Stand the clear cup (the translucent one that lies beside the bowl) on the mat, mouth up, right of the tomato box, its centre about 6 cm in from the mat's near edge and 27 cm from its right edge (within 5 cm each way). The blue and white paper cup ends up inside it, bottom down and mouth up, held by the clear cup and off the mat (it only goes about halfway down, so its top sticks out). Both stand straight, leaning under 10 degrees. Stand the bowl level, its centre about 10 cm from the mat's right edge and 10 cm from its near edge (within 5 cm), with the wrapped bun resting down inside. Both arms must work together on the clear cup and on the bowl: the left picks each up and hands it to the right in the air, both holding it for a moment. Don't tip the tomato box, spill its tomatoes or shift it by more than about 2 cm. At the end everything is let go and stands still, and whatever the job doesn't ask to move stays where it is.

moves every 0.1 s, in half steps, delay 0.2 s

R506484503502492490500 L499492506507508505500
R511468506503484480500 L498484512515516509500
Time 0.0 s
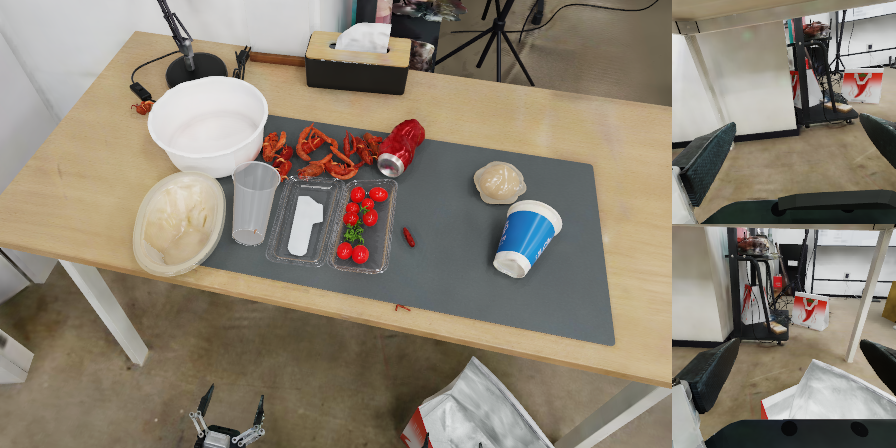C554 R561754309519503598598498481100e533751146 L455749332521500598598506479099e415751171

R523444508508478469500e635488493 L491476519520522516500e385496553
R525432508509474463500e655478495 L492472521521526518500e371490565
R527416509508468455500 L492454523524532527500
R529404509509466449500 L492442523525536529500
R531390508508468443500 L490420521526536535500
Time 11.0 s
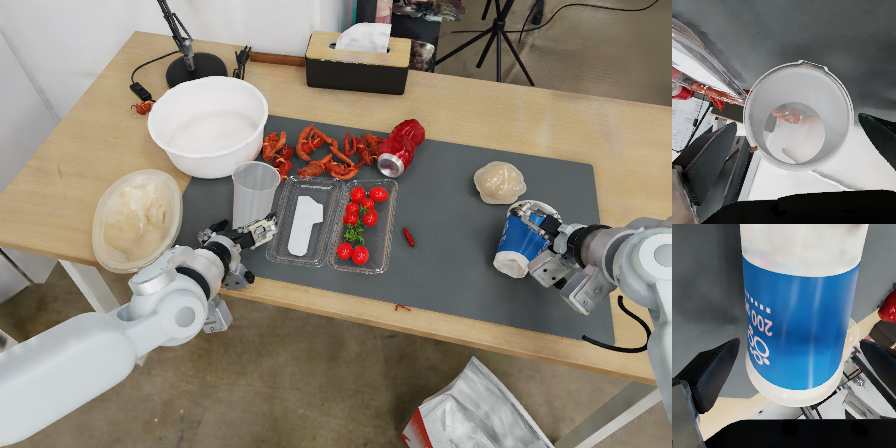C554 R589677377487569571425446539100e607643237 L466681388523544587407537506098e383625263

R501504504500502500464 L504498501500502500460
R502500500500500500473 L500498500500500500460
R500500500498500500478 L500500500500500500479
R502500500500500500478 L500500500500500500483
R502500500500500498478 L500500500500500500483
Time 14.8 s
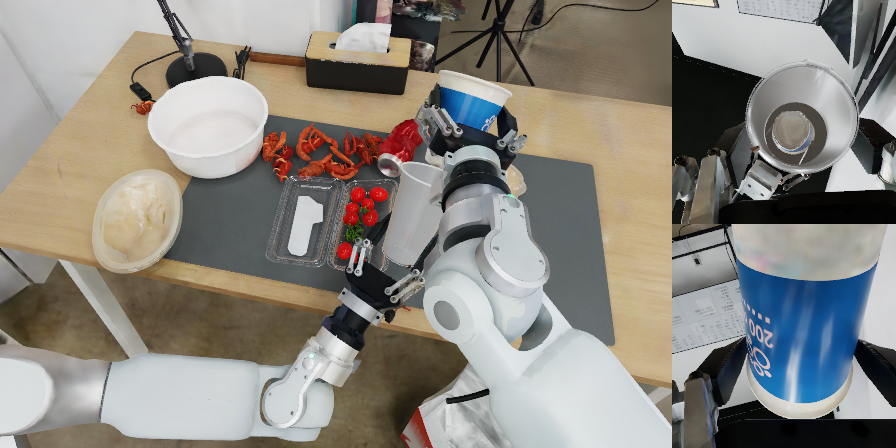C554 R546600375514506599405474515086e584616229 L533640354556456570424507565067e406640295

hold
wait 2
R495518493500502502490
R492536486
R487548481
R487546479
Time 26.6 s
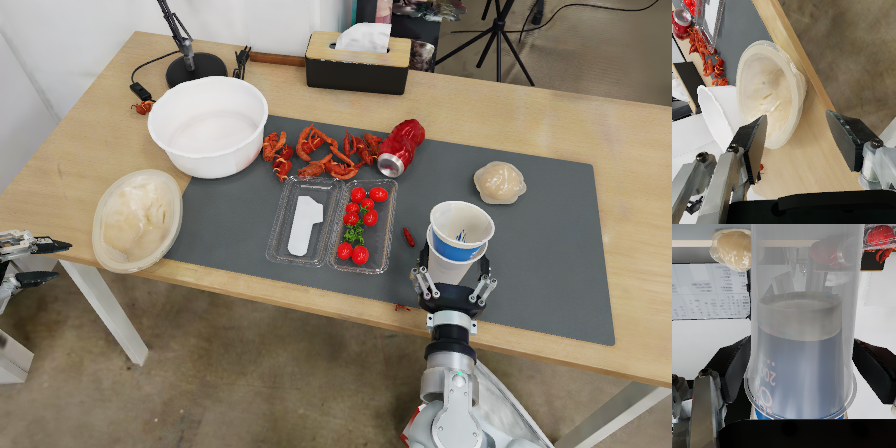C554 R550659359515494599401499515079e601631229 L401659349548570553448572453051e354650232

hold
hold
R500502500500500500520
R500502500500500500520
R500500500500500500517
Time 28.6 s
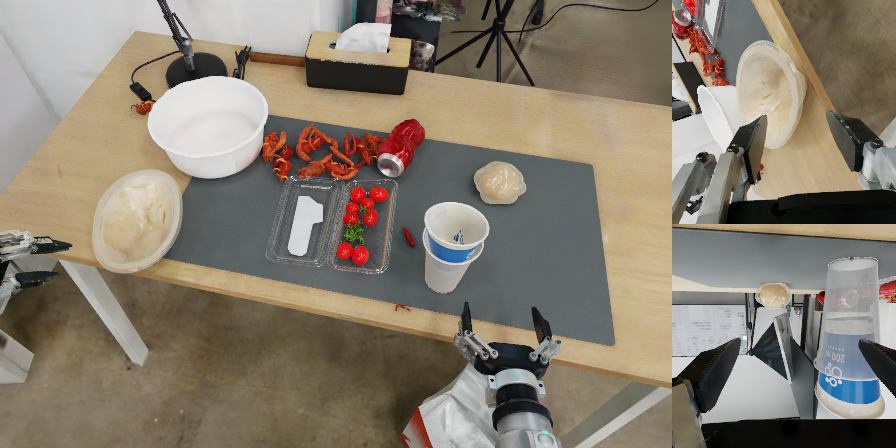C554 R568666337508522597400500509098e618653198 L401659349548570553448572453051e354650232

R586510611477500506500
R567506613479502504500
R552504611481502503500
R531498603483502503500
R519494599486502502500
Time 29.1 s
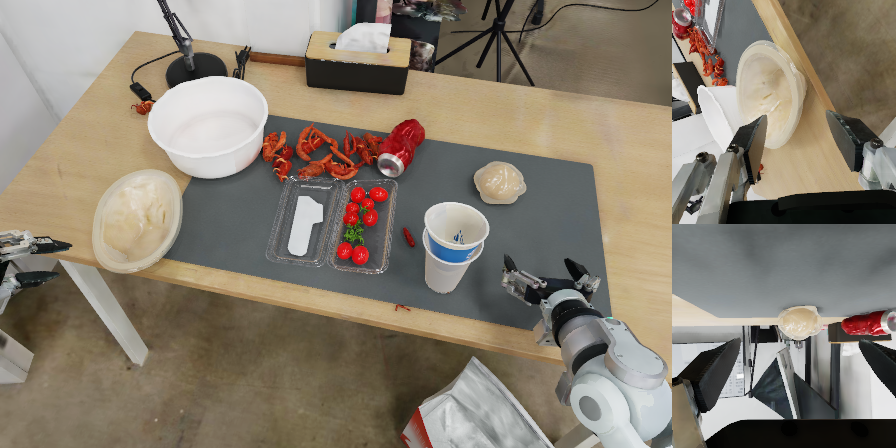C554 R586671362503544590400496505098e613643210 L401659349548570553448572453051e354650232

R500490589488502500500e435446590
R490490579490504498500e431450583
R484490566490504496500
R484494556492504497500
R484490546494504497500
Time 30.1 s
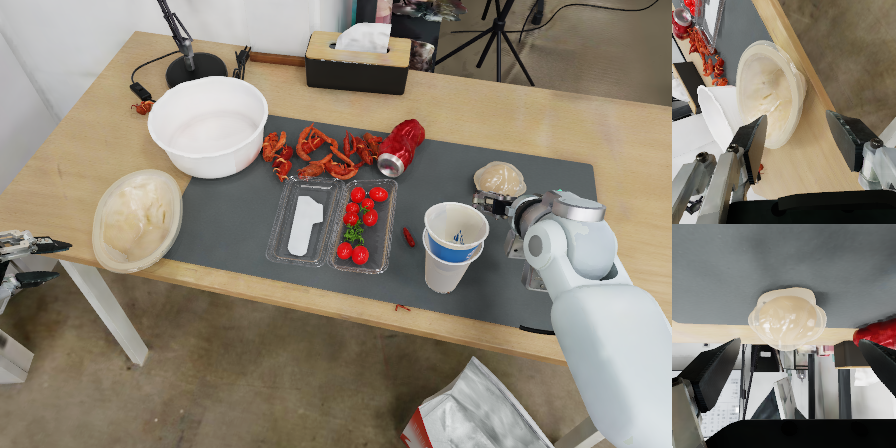C554 R581670392506560580400498509098e588626243 L401659349548570553448572453051e354650232

R504492501
R504492501
R502494500
hold
hold
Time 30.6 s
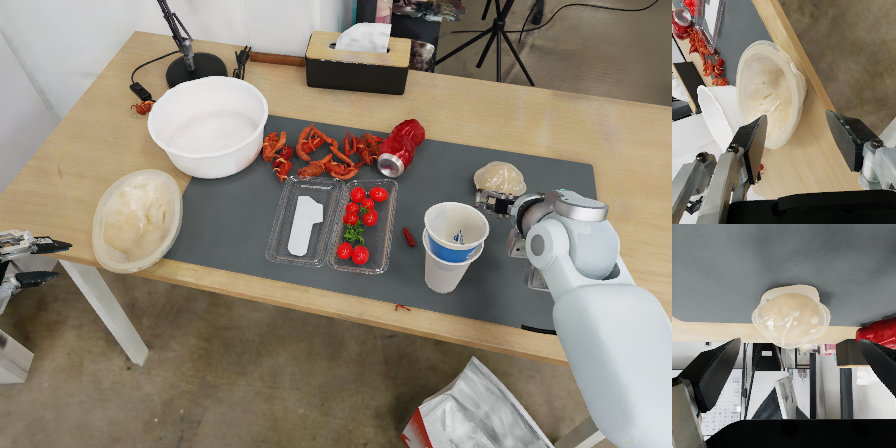C554 R581670393506559580400498509098e588626244 L401659349548570553448572453051e354650232

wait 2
R503512517 L508516510
R506526534498500498500 L517532521498498500500
R505538543 L522544524
R502538545 L524546525496498499500
R505534541e469508539 L524542525e505490507
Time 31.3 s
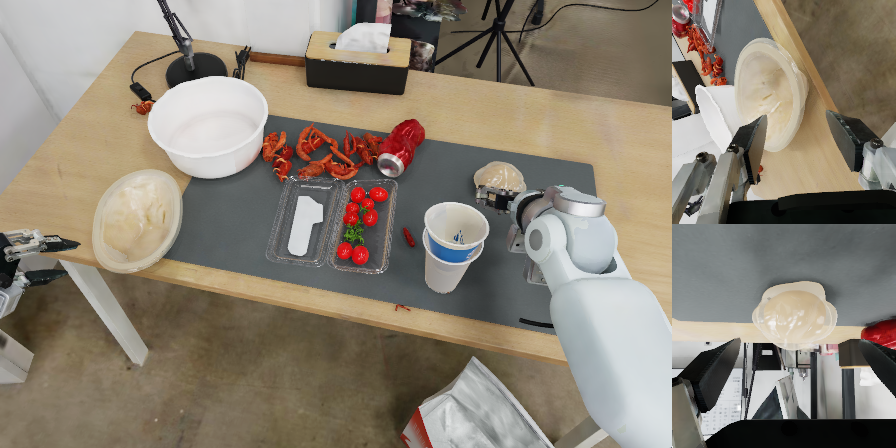C554 R582672397506559581400498509098e586627247 L403662351548569554449572453051e354650233

R504532537e467506537 L522540522e505490507
R507526532 L517534519
R505526529 L517530517
R501522527 L516524515
R500520524 L514520513
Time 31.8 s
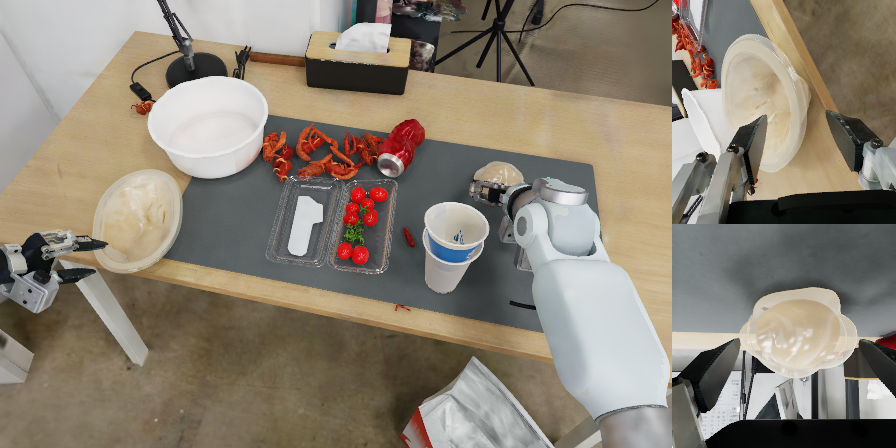C554 R583679406507559580400499509098e581630256 L408671357548570553450572452051e355649235

R500512514500500500460 L509510508500500500460
R497508504500500500460e489498506 L504502503500500500460
R496502501500500500460e489494502 L502498500500500500460
R496502499498500498475 L500498500500500500478
R494504499498500500479 L500500500500500500490
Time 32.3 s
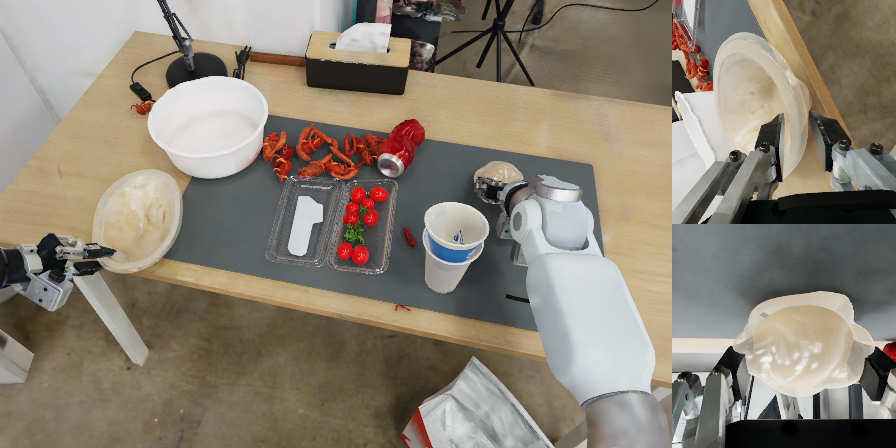C554 R584682410507559581400498510068e579632260 L411674359548570553450572452016e355649237

R496504499498500500479 L500502500500500500491
R496504499500500500479 L500502500500500500491
R498504500
R498504500
hold
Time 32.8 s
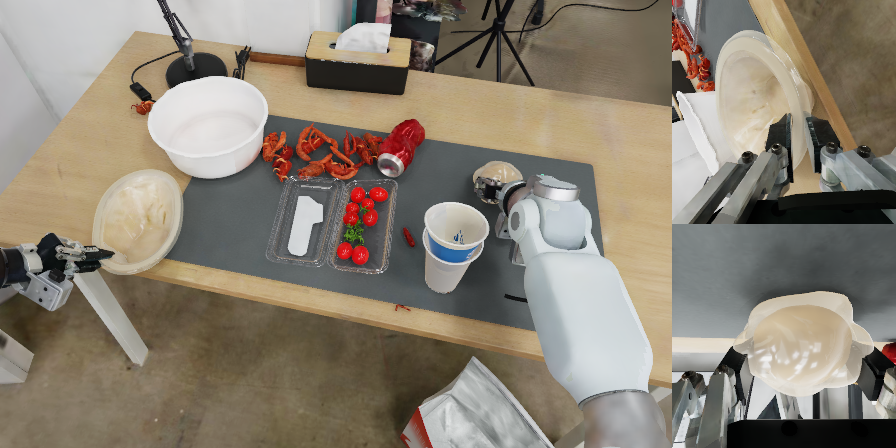C554 R584682410507559581400499510067e578632260 L411674360548569553450572452010e355649237

hold
R499476492 L504482499
R497450485 L509462497
R500414480506492501490 L511440498
R502394478512484502490 L513430498
R497376469516472503490 L516426480504502501491
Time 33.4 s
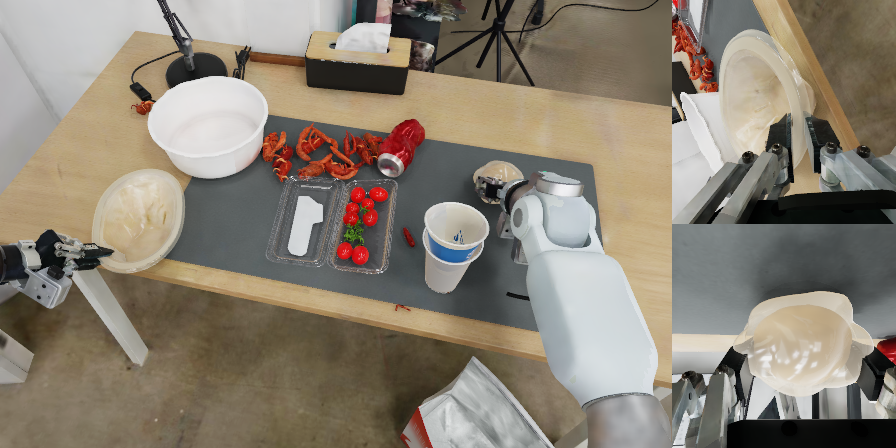C554 R582677407506560580400499508067e578630257 L412670359548570553450571451009e357646237

R480370462518464501490e511466447 L519424463506504499491
R463366457516460499490e496464455 L539422454506508499491
R455370456516460493490 L559424454506512501491
R441380457512462492490 L582444462504516503491
R427386453509462494490 L595462468502518502491
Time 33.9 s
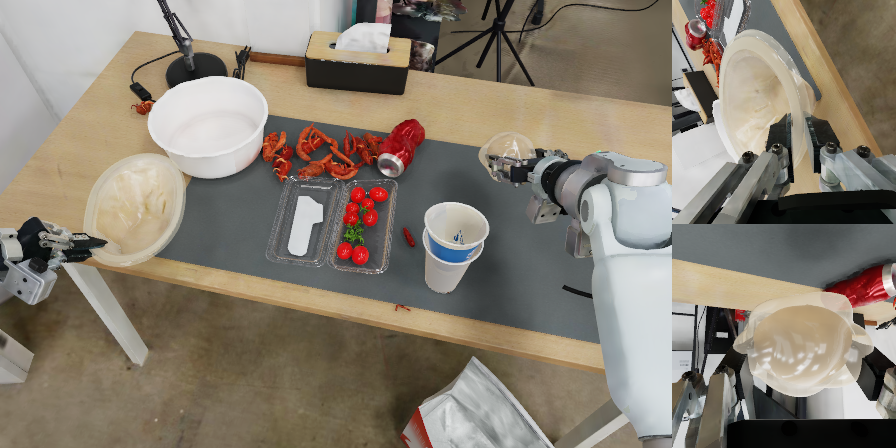C554 R575649398480551584403499477067e580623247 L418653351550569552448572455009e361639235

R412400448510464492490 L604484476500520502491
R404414445508466491490e458466483 L605490482500522500491
R389436436504464490490e452464481 L602498484498524500491
R392454434502468488490 L600498487500524500491
R395478429498468489490 L593500490500522500491
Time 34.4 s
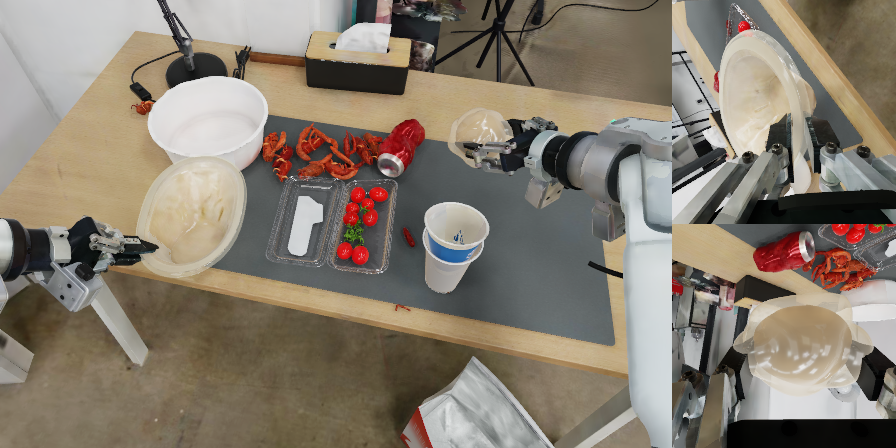C554 R552626384455549575417506445067e574617243 L442647344558570543440572465009e367631237

R387494425495468491490 L590502487500522500491e519492544
R397510427494470491490 L583502490500520498491e514500547
R405520428492472490490 L577502489500520498491
R416532436489476492490 L573506490500518498491
R423536440487478492490 L568504492500518498491
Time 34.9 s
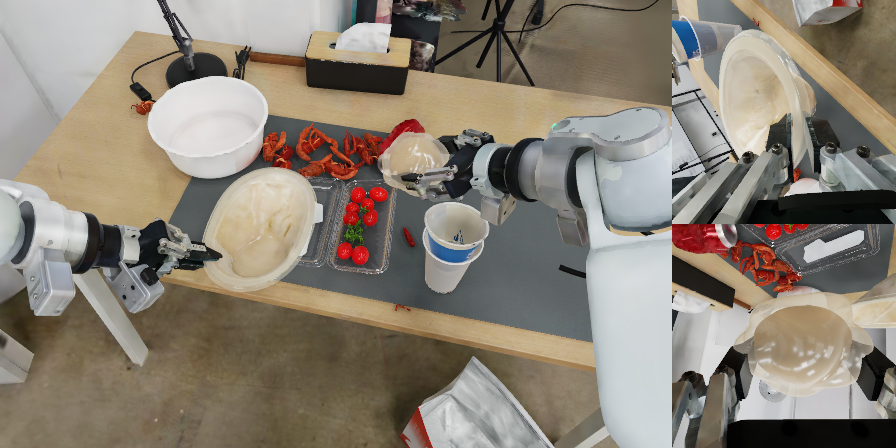C554 R526624366441556558435510424067e567611237 L464648341564570531434571477009e373627246

R434536446488480490490 L560508492500516500491e511508543
R439532453488484490490 L556508494500514500491e506514546
R448530460487486492490 L548510492500514498491
R454528463485488491490 L541512495500512498491
R464524471487492494490 L538510494500510500491
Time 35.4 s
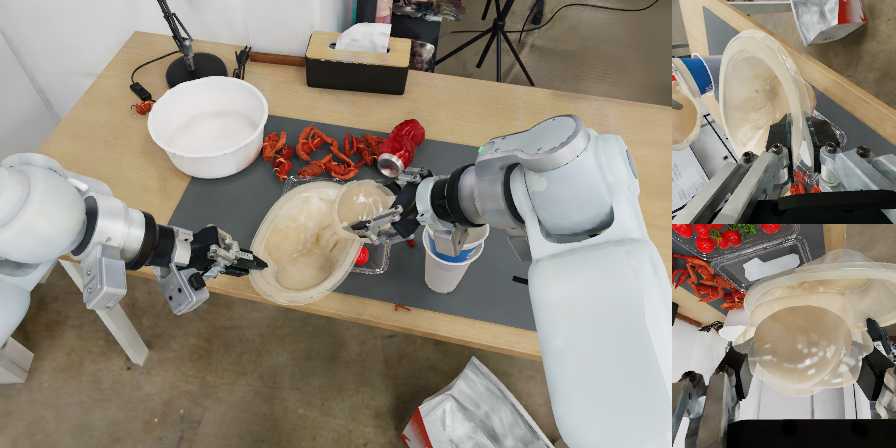C554 R509634353437567540450504414067e561608236 L479651339568570522431571486009e377626255

R469520478489492494490 L534510494500510500491e506514536
R484510489494496497490e500506512 L521502498e499518528
R494500501e507504507 L508498499
R500494500 L504494501
L502494498
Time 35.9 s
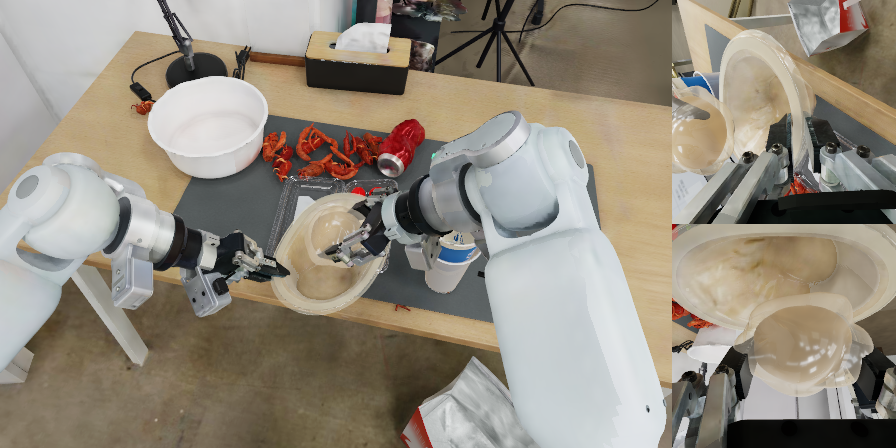C554 R501639347439573529455498411067e557608239 L486654338569570517430571491009e379628261

L502494498
R502496500 L502494500
L502496500
L502496498
hold
hold
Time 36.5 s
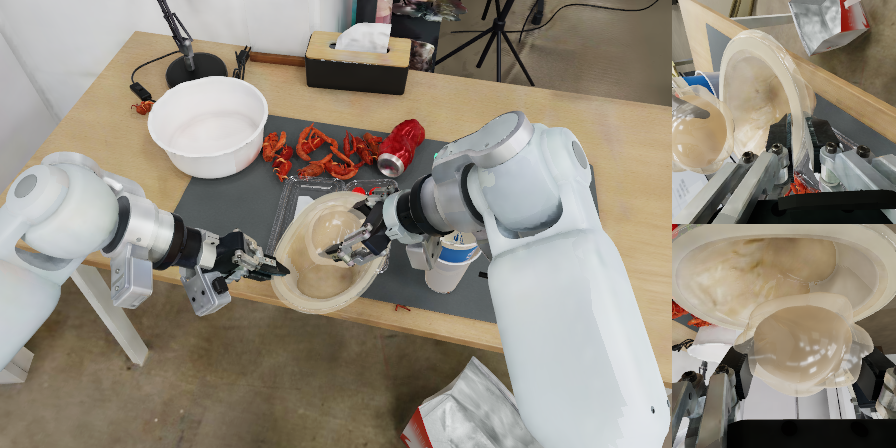C554 R501639347438573529455498411067e558608239 L486654338570570517430571491009e379628261

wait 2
R495518503
R490538508
R487550506498498498490
R487550504 Le493516515
R491546503e520506501 Le493520519
R494544499e524506500 L498504502
R496540497 L497504504
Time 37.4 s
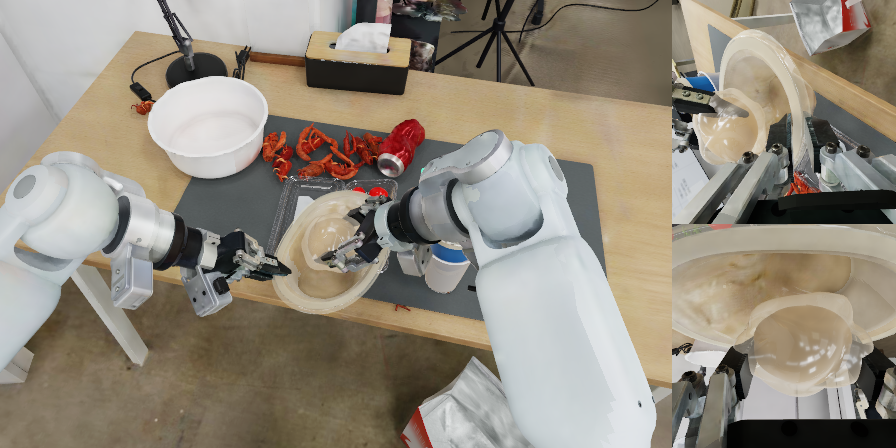C554 R499647349439573530455500411067e559609239 L487653338570570517431572492009e378629262

R495538495
R499532496
R499530496 Le493518517
R498526498 Le493520517
R498524498
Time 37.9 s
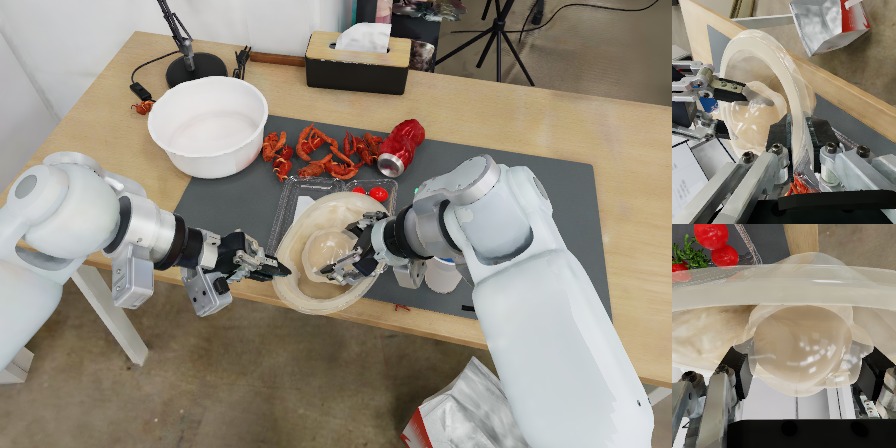C554 R499655349439573530455499410067e563610239 L486653338569570517430571491009e378630263

R498514498500500500522
R498508498500500500522
R498504498500500500518
R498500498500500500505
R498500498
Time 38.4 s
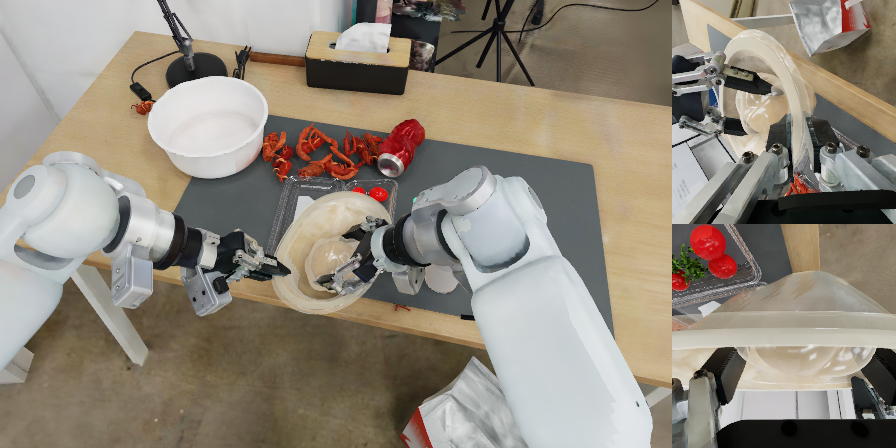C554 R499659349439573530455499410085e564610238 L486653338570570517430571491009e377632265

hold
hold
R509476495
R518450491
R532422491505502505500
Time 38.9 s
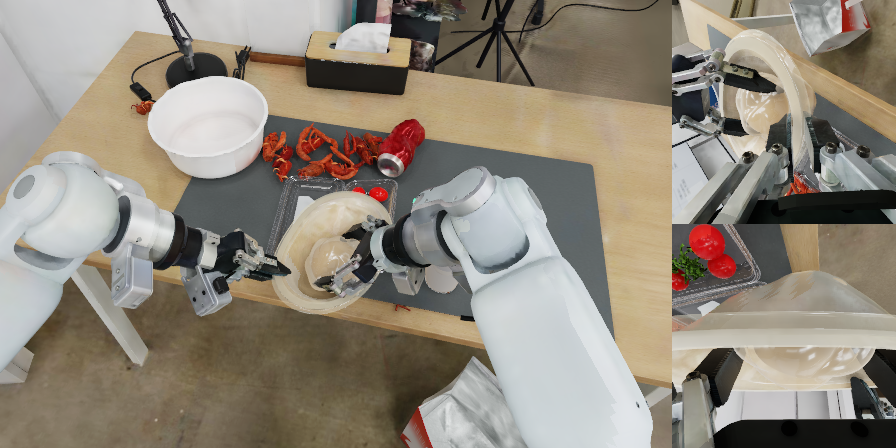C554 R499658348439573529456499410087e564610238 L486653338570570517431571491009e377633265

R539410489507504507500
R547424486516514525500
R545438486527524541500 Le496512510
R536478478516534547500 Le496512511
R512502476502538545500e562516399
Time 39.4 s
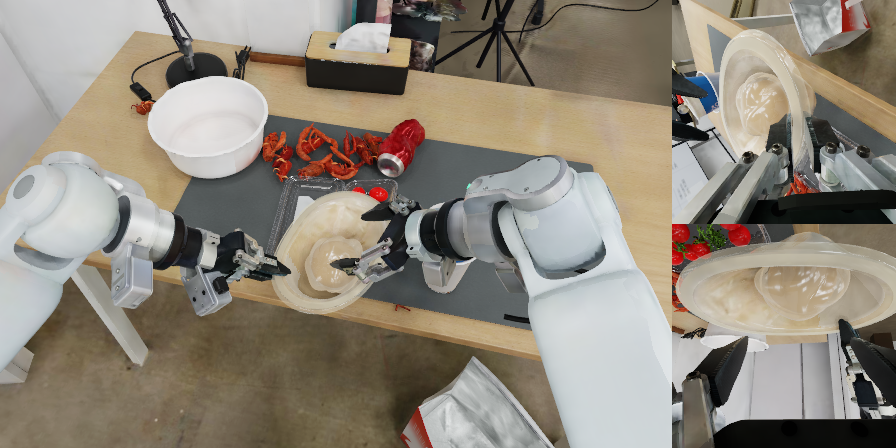C554 R508639346432561541449501414087e571609228 L486653338570570517430571491009e377633265

R502516478492540543500e530508412
R509518483489546541500
R509520483481546537500
R507518481475542536500
R511512482470540533500
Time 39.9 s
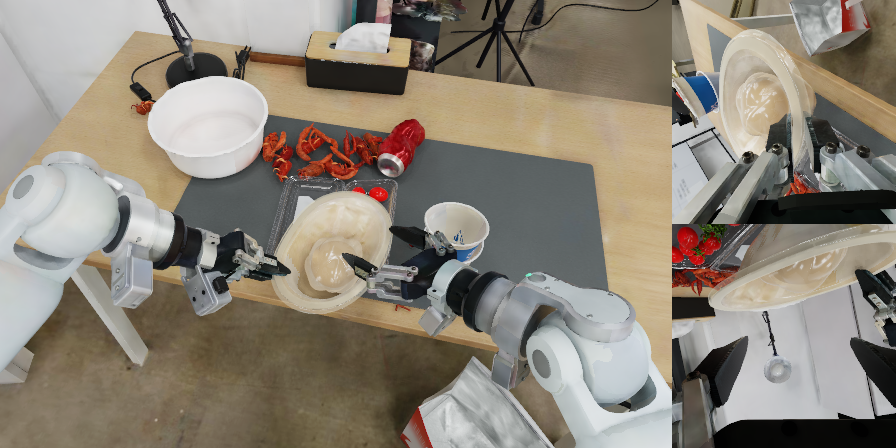C554 R513637343435532569424474441087e585613205 L486653338570570517431571491009e376634266

R515512482462540532500
R513510484457532527500
R515512486453526524500e468484496
R519506493451520522500e483488517 Le499510508
R516504493453514522500 Le498510510
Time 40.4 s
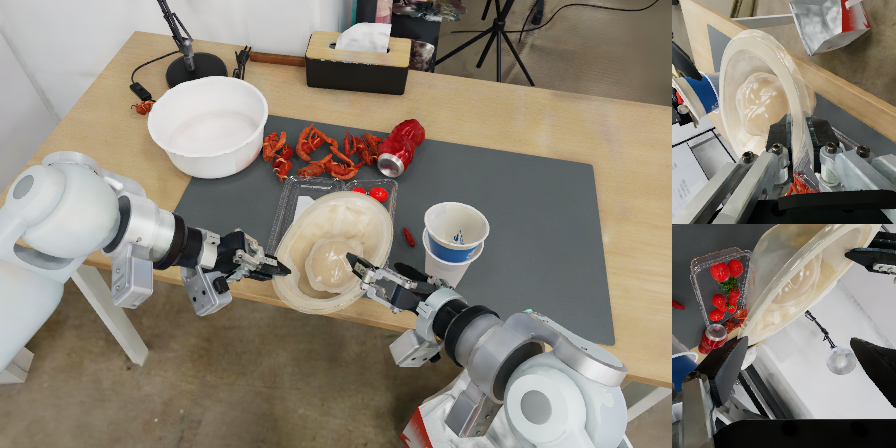C554 R515640338450541576424437484087e578609195 L486653338570570517431571491009e376634267

R518506499456510519462
R522506500459506515462e512502557
R524504504463502512472e533514569
R518500503465498514491
R515498505470496511500
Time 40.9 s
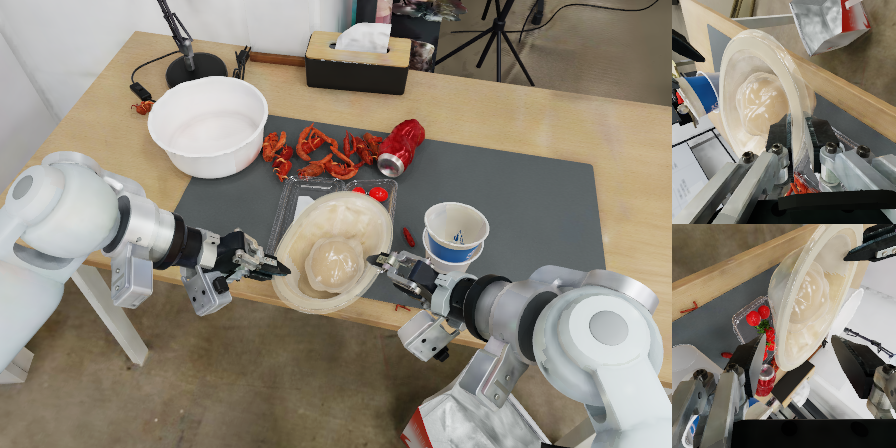C554 R519643335449561561435427519059e575607202 L486653338570570517431571491009e376635268

R517500507474496508500e538528570
R513498504480494509500e540532564
R511498506482494509500
R507496505491498505500
R505498507e510510514
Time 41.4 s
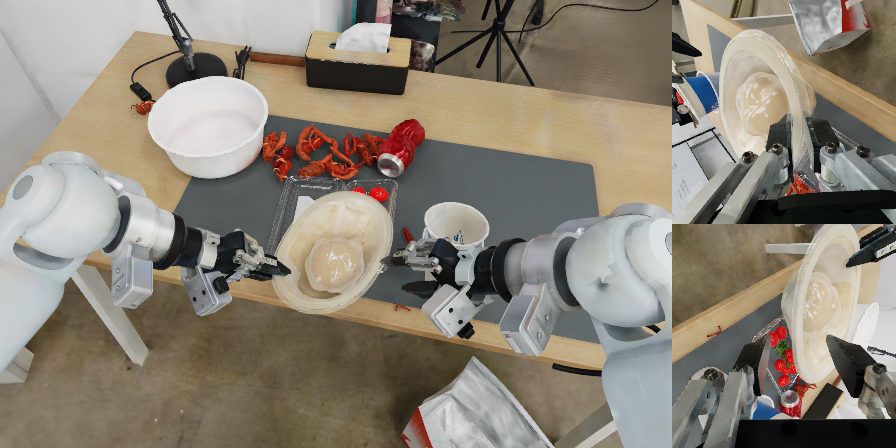C554 R522644334441570539440429537050e583613219 L486653338570570517431571491009e376635268

Re509506506
hold
R502504502
R502504502
hold
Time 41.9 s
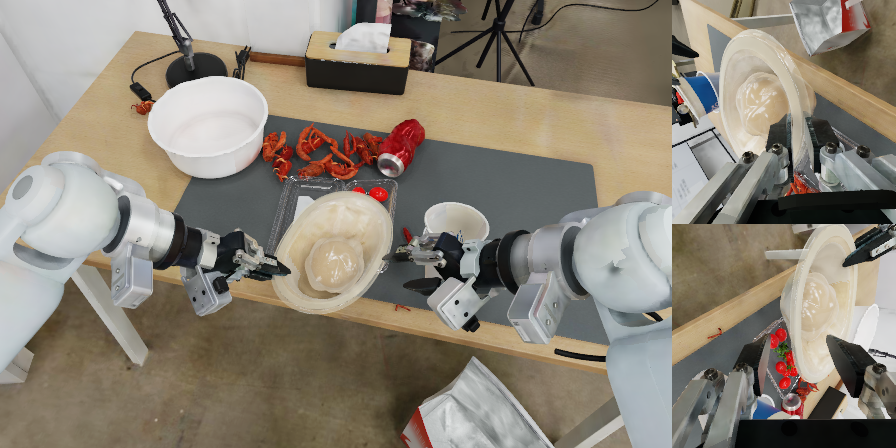C554 R523644334440570538441429538050e585615222 L486653338570570517431571491009e376635268

hold
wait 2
R486508510
R472518519
R466526520e513518533
R469530517e525526533
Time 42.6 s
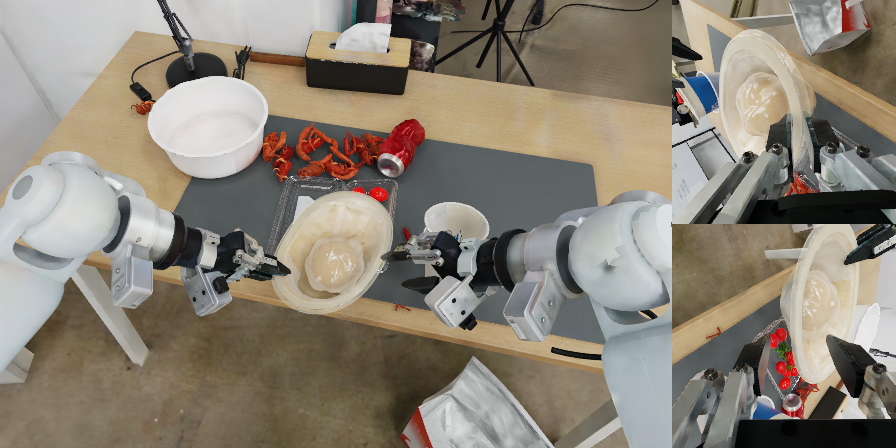C554 R522645336440570538441429538050e585615223 L486653338570570517431571491009e376635268

R468524511
R472522507
R478522508e516520523
R481520507e522526526
R486510502499496504460
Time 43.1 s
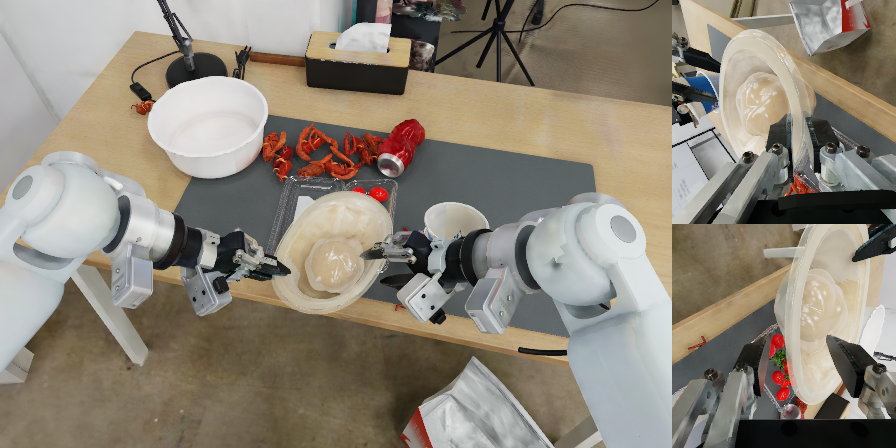C554 R515651340440570538441429539050e587618229 L486653338570570517431571491009e376635268

R492502499500498502460
R498498500500500502461
R498496498500500500480
R498496500500500500492
R498496500500500500492
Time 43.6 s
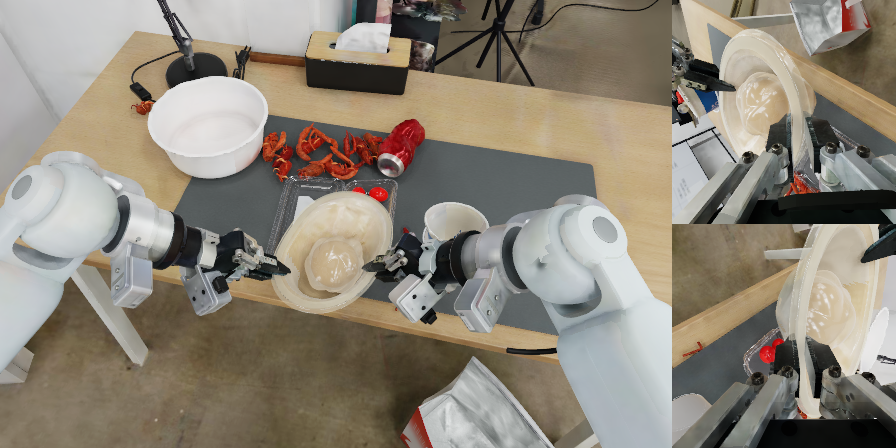C554 R514654341440571537441429539009e589621232 L486653338570570517431571491009e376636268

R498496500502500500492
hold
hold
hold
hold
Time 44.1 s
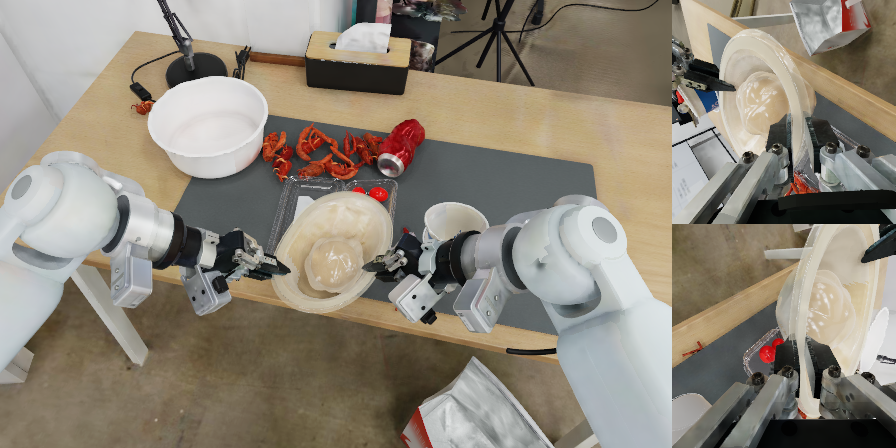C554 R514654341440571537441429538009e589621232 L486653338570570517431572491009e376636268

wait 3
L500502500500500500531
L500502500500500500531
L500500500500500500526
R502504500 L500498502500500500509
R502504500
R502504500
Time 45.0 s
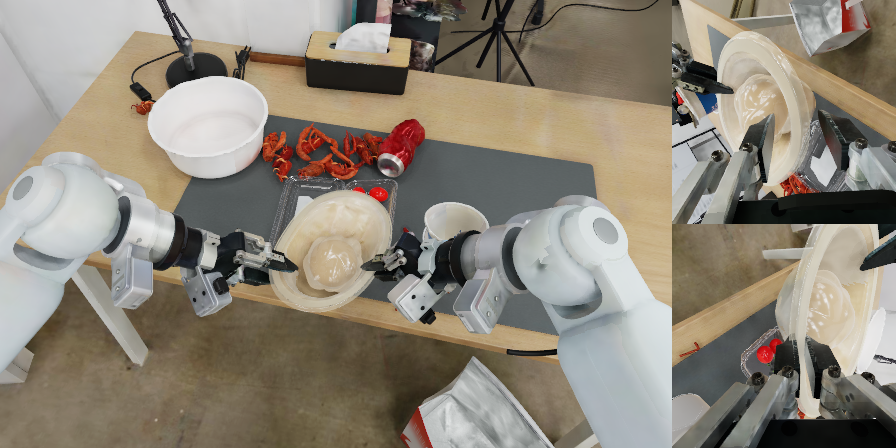C554 R513653341439570538441428538009e589621232 L486653338570570517431571492038e376636268

R502504500
R502504500
L483484495
L467468492
Re514518513 L455448492
Re520522516 L449440491
R495492473 L445446492505492495500
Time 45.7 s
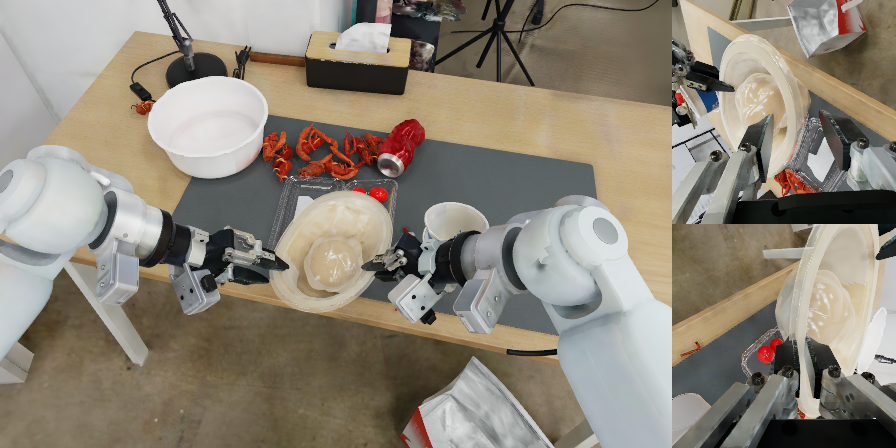C554 R513653341440570538441429538009e590621231 L482650337569571516430571491039e375636267

R493486448500498500492 L444454496508484489500
R495480422 L447480503503492494500
R498480410502496500492e544522447 L454500508
R513484393502498498492e557536431 L458508517497506504540
R527492381 L461506515495510505540e516480501
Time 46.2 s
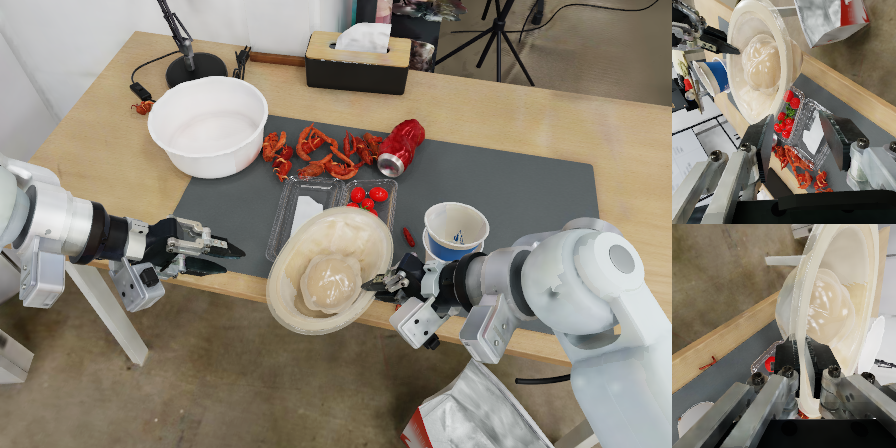C554 R513651330439570537441429538009e596624225 L469641336571567521433574490039e370638261

R551498381505506497492 L479500513497506504540e517476497
R570508389502512498492 L488496510500498502530
R592514406502518498492 L498496502500498500518
R603516421504520499492 L498500500500500500509
R617512446506524499492
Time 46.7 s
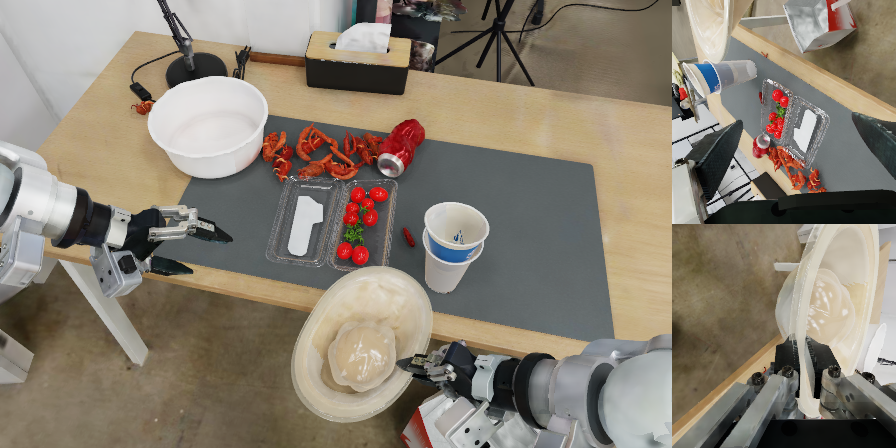C554 R525651302441570541443429541009e610637203 L463642338570570516431571491093e372636262

R626508465508528501492e533592437
R631504493508530501492e522574453
R634502511506532501492
R632498533502530502492
R630494547502528502492
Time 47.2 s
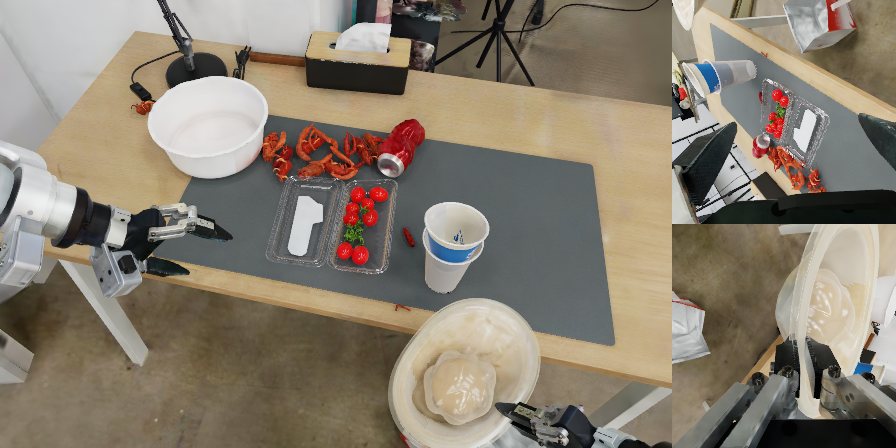C554 R556654293453568556453427550009e619657188 L463642338570570516431571491098e372636262

R627494563500528502492
R622494570497526504492e487458506
R611492583495524503492e479432515
R606492588496524501492
R587498593496520501492
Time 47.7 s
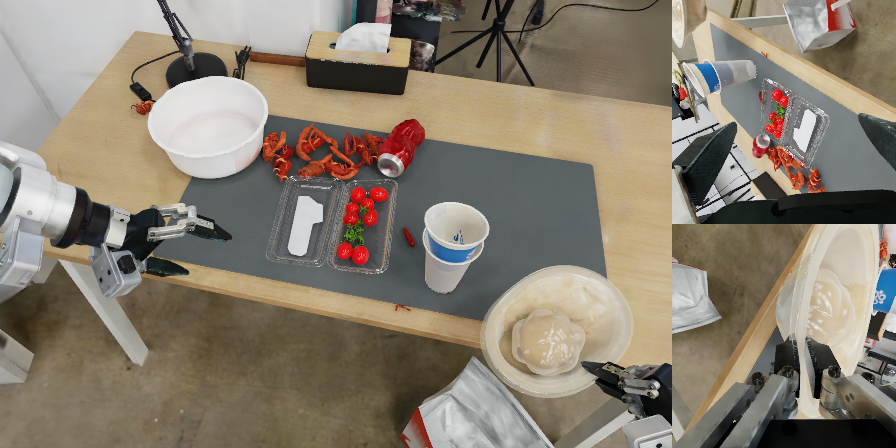C554 R585654307464568564466426559009e618656189 L463642338570570516431571491098e372636262

R573502594496518501492
R541512592496514501492e472438558
R517522590496510499492e471444560
R497532575494506497492
R484534566494506497492
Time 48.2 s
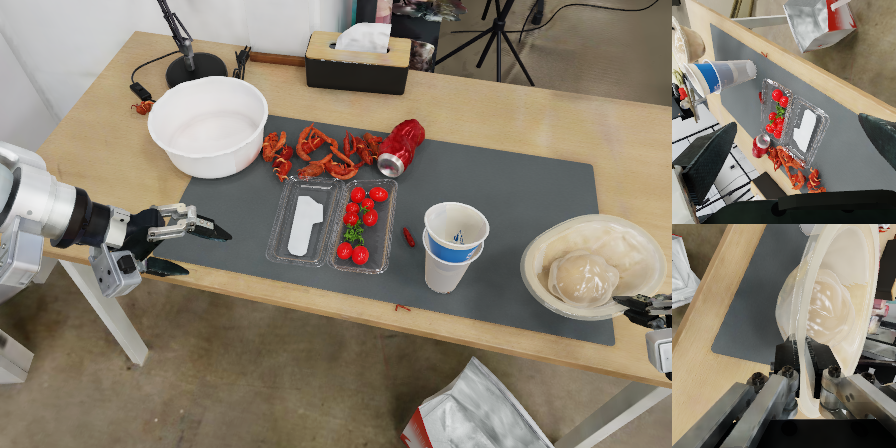C554 R600654330472569567475428564009e612640199 L463642338570570516431571491098e372636262

R487542538
R495552515
R502554502
R498548500
R498526500
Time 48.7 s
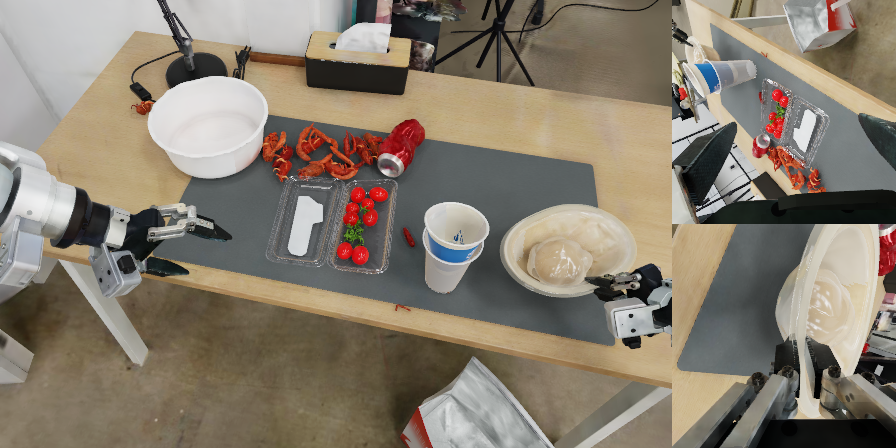C554 R598664341475571566476429567009e609636207 L463642338570570516431571491098e372636262

R500508500
hold
hold
hold
hold
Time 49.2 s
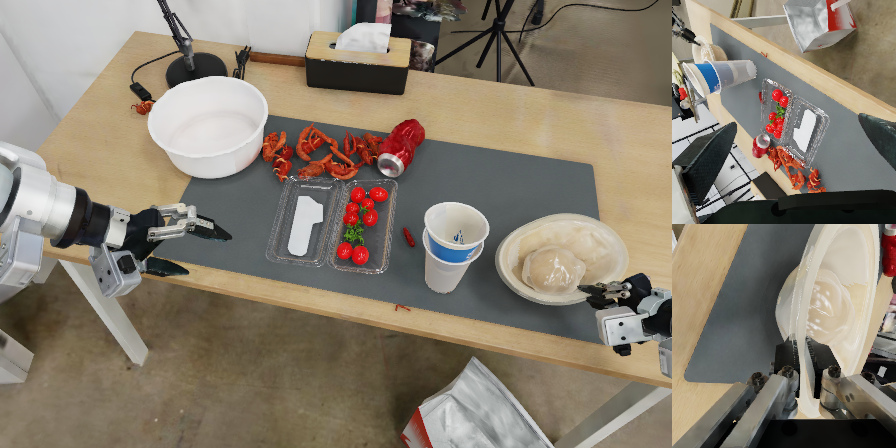C554 R598669341475571566476430567009e611638206 L463642338570570516431571491098e372636262

hold
hold
hold
R500506500
R500512500
R498516502
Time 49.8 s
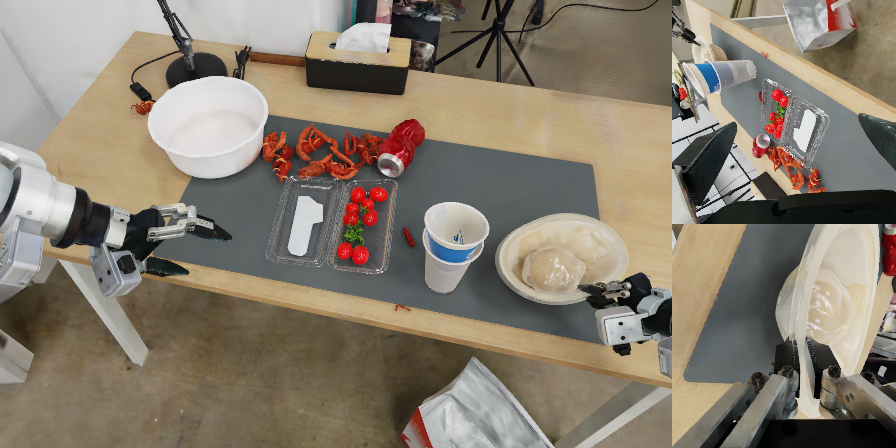C554 R598669341475571566476430567009e611638206 L463642338570570516431571491098e372636262

R498518500500500498492
R498514500
R496512499
R498510502
R500512500
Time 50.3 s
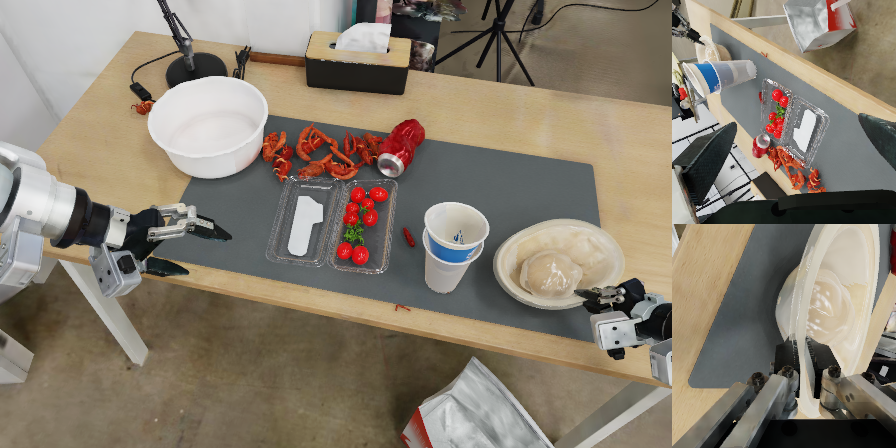C554 R598673341476572566476430567009e612640205 L463642338570570516431571491098e372636262

R500500500
R500500500
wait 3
R500500500500500500532
R500500500500500500532
R500500500500500500526
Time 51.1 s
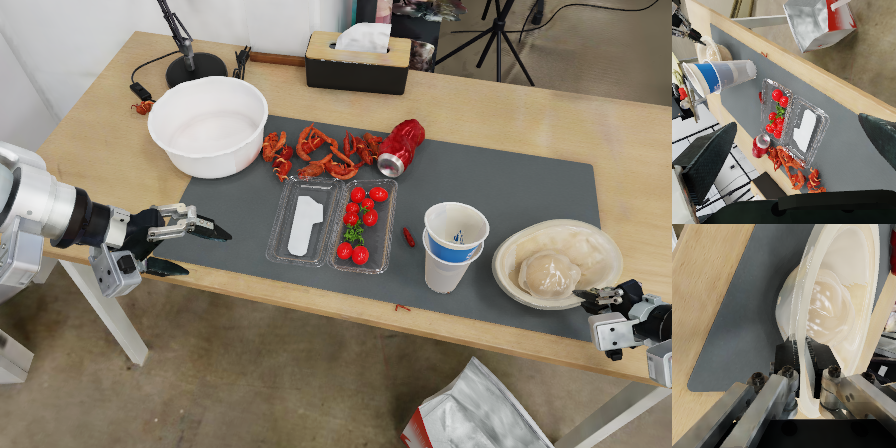C554 R598673341476571566476430567011e612640205 L463642338570570516431571491098e372636262

R500500500500500500508
hold
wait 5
R504484487
R509468473
R514450464
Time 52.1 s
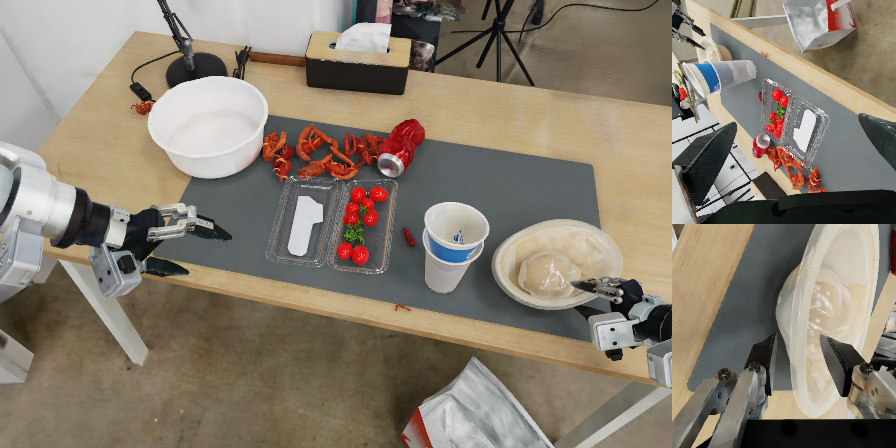C554 R598673341476571566476430567039e612640205 L463642338570570516431571491098e372636262

R517446460
R517446462
R517448462
R514454466502500500540
R511458471502500500540
